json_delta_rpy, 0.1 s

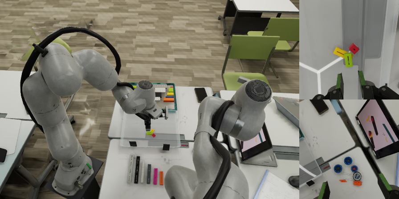R 345 -353 395, 47 3 -88, 1 -100 -2, 87. L 344 46 82, 1 -2 -100, -89 -45 0, 30. Camera -315 -249 1109, 62 27 -74, 39 -92 0

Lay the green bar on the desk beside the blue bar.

{"left": {"position": {"x": 0.4, "y": -0.4, "z": -11.1}}}
